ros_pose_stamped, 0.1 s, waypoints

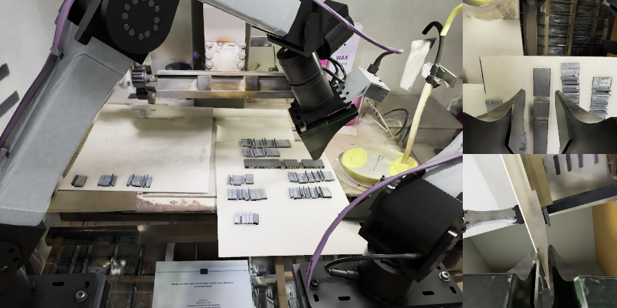R 124 -235 5, 33 94 -12, -27 -3 -96, 10. L 266 -215 48, -1 -51 -86, -100 3 -1, 36. Camera -246 2 416, 80 -10 -60, -9 -100 4
right_pose: {position: {x: 0.1241, y: -0.2345, z: 0.0050}, orientation: {x: -0.717, y: 0.216, z: -0.029, w: 0.662}}
right_gripper: {position: 0.0102}
left_pose: {position: {x: 0.2660, y: -0.2150, z: 0.0477}, orientation: {x: 0.672, y: -0.692, z: 0.187, w: 0.189}}
left_gripper: {position: 0.0356}

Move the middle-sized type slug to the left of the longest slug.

right_pose: {position: {x: 0.1261, y: -0.2347, z: 0.0049}, orientation: {x: -0.718, y: 0.216, z: -0.030, w: 0.661}}
right_gripper: {position: 0.0000}
left_pose: {position: {x: 0.2655, y: -0.2210, z: 0.0397}, orientation: {x: 0.668, y: -0.693, z: 0.195, w: 0.189}}
left_gripper: {position: 0.0344}
